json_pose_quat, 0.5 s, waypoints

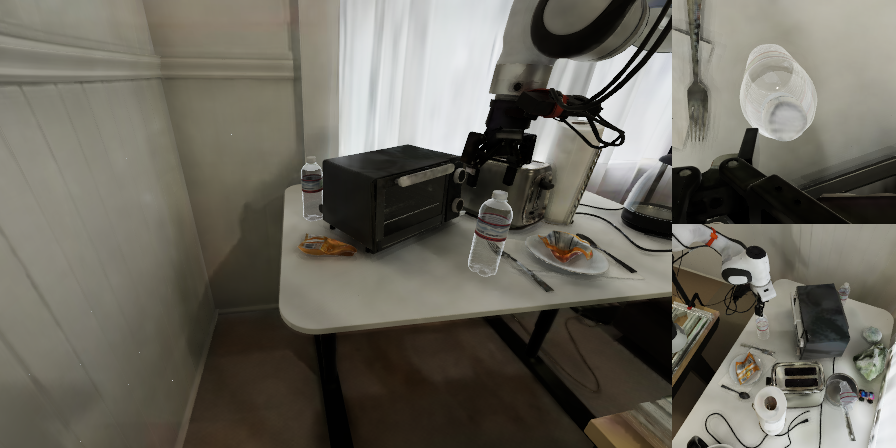R 418 267 209, -3 6 -100, -10 99 6, 88. Camera -81 684 413, 87 -17 -46, -19 -98 0
{"arm": {"position": [0.418, 0.267, 0.209], "rotation": [0.013, 0.050, -0.998, -0.029], "gripper": 0.088}}

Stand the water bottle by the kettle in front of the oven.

{"arm": {"position": [0.390, 0.258, 0.265], "rotation": [-0.001, 0.062, -0.998, 0.000]}}
